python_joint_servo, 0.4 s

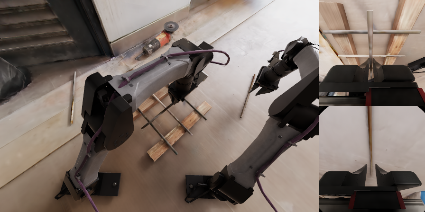R joints -31 139 124 -65 0 -3, 410 -482 55, 16 -9 -98, -48 -88 0, 28. L joints -44 133 123 -73 0 3, 322 -84 96, 8 -10 -99, -74 -67 0, 10. Camera 68 -15 578, 43 0 -90, 3 -100 1
right.servo_j([-0.549, 2.426, 2.164, -1.126, -0.003, -0.045])
right.gripper.move(0.028)
left.servo_j([-0.773, 2.323, 2.153, -1.271, 0.008, 0.060])
left.gripper.move(0.010)

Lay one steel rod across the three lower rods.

right.servo_j([-0.550, 2.514, 2.183, -1.135, -0.003, -0.046])
right.gripper.move(0.027)
left.servo_j([-0.773, 2.362, 2.099, -1.213, 0.010, 0.060])
left.gripper.move(0.000)
